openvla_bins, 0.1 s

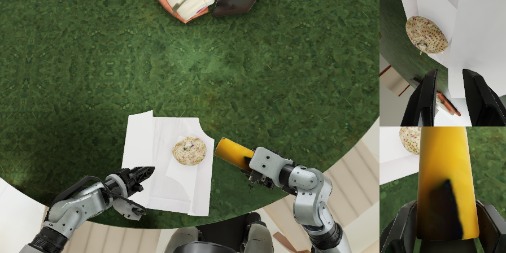R 146 84 758, -59 -18 78, 46 -88 15, 48. L -106 106 779, 59 -30 75, -76 11 64, 25. Camera 849, -10 -21 -97

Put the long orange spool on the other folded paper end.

126 128 128 128 128 128 15 127 130 133 127 127 127 80
